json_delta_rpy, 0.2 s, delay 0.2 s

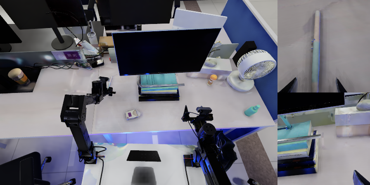R 261 -286 163, 99 6 -12, 5 -99 -13, 88. L 467 273 30, 74 -11 -67, -15 -99 0, 45. Camera -129 20 957, 52 2 -85, 3 -100 -1

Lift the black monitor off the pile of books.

{"left": {"position": {"x": 3.4, "y": -0.5, "z": -6.3}, "rotation": {"roll": -0.2, "pitch": -0.4, "yaw": 0.2}, "grip": 0.00}}
